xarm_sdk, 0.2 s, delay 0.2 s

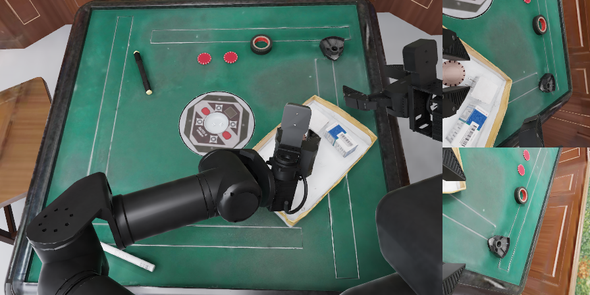R 477 -231 118, 80 13 -59, 16 -99 0, 108. L 411 -55 79, 59 -42 -69, -57 -82 0, 38. Camera 75 197 848, 43 -9 -90, -31 -95 -6
right.set_servo_cartesian([477.2, -230.8, 118.1, 180.0, -53.7, 9.2])
right.set_gripper_position(850)
left.set_servo_cartesian([410.8, -54.7, 79.2, 179.8, -46.3, -34.8])
left.set_gripper_position(296)

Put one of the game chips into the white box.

left.set_servo_cartesian([410.2, -54.0, 66.0, 179.8, -46.1, -34.9])
left.set_gripper_position(0)
